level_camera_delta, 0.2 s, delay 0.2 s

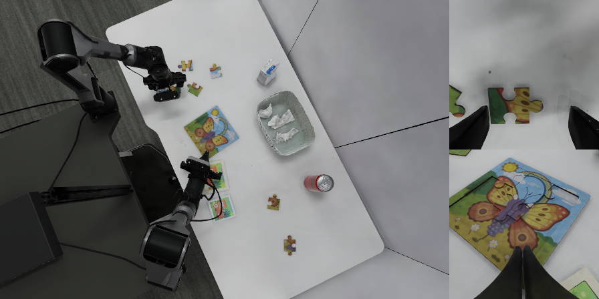R -60 1003 97, 24 55 80, 96 0 -29, 0. L -201 1000 348, -2 100 -1, -99 -2 -10, 69. Camera 1032, 1 99 12, 100 -1 0

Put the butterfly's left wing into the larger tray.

R502500500500501500500 L507497503501500496501
